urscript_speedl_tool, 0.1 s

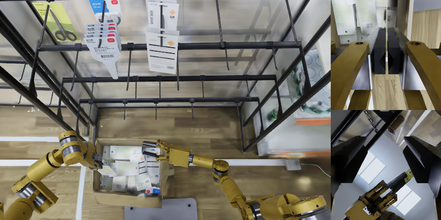R -115 1391 315, -94 21 26, -5 67 -74, 44. L -324 1363 227, 9 99 -10, -7 -9 -99, 2. Camera 1909, -1 94 35, 100 1 0

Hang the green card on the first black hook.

speedl(in_tool([0.000, 0.000, 0.000, 0.00, 0.00, 0.00]), a=5) # right
rq_move(130) # right
speedl(in_tool([0.049, -0.019, -0.014, 0.13, 0.09, -0.02]), a=5) # left
rq_move(255) # left
